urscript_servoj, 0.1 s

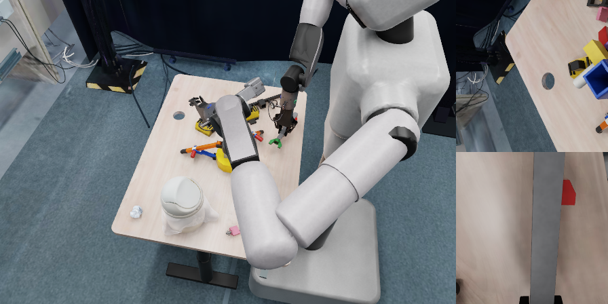R joints 58 63 -120 -115 -132 -45 3, 176 -224 49, 0 10 -100, -95 32 4, 18. L joints -71 49 90 -116 5 23 -31, 441 -9 334, 49 -57 -66, -56 37 -74, 45. Camera 214 696 1121, 11 -59 -80, -98 -19 0
servoj([1.0055, 1.0984, -2.0950, -2.0133, -2.3082, -0.7931, 0.0549]) # right
rq_move(190) # right
servoj([-1.2470, 0.8581, 1.5734, -2.0329, 0.0891, 0.4086, -0.5323]) # left
rq_move(91) # left

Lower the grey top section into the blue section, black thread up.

servoj([1.0837, 1.2031, -2.1293, -2.0138, -2.3169, -0.6444, -0.0804]) # right
rq_move(240) # right
rq_move(88) # left
